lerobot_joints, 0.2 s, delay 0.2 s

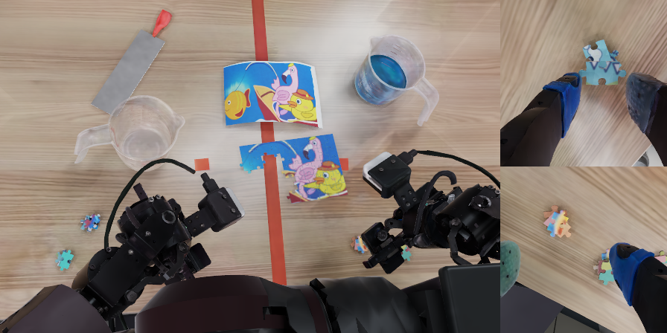R joints 17 53 -68 111 47 -26 -45, 170 -131 72, 17 12 -98, 57 -82 0, 53. L joints -2 -45 42 98 -20 -22 50, 158 149 36, 10 -19 -98, -88 -48 0, 27. Camera 2 199 853, 31 -18 -93, -6 -98 17
{"right_j1.pos": 17.3, "right_j2.pos": 53.1, "right_j3.pos": -67.6, "right_j4.pos": 111.0, "right_j5.pos": 47.0, "right_j6.pos": -25.6, "right_j7.pos": -44.6, "right_grip.pos": 57, "left_j1.pos": -1.8, "left_j2.pos": -44.6, "left_j3.pos": 41.8, "left_j4.pos": 98.4, "left_j5.pos": -19.6, "left_j6.pos": -22.3, "left_j7.pos": 50.2, "left_grip.pos": 29}

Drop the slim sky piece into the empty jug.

{"right_j1.pos": 17.3, "right_j2.pos": 53.1, "right_j3.pos": -67.6, "right_j4.pos": 111.0, "right_j5.pos": 47.0, "right_j6.pos": -25.6, "right_j7.pos": -44.6, "right_grip.pos": 59, "left_j1.pos": -0.5, "left_j2.pos": -47.3, "left_j3.pos": 40.4, "left_j4.pos": 102.8, "left_j5.pos": -22.1, "left_j6.pos": -21.8, "left_j7.pos": 52.5, "left_grip.pos": 27}
